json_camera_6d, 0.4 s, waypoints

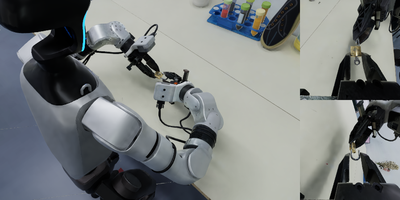R 49 -70 774, -49 -45 74, 15 -89 -44, 20. L 15 -87 797, 70 68 20, -51 68 -53, 23. Camera 669, 0 -61 -79
{"right": {"position": [0.049, -0.070, 0.774], "rotation": [-0.856, 0.103, -0.506, 0.153, -0.885, -0.439], "gripper": 0.020}, "left": {"position": [0.015, -0.087, 0.797], "rotation": [0.496, -0.268, -0.826, -0.508, 0.682, -0.526], "gripper": 0.023}}

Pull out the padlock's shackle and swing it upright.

{"right": {"position": [0.049, -0.066, 0.775], "rotation": [-0.879, 0.300, -0.370, 0.009, -0.766, -0.643], "gripper": 0.000}, "left": {"position": [0.015, -0.087, 0.801], "rotation": [0.596, -0.381, -0.707, -0.512, 0.497, -0.700], "gripper": 0.000}}
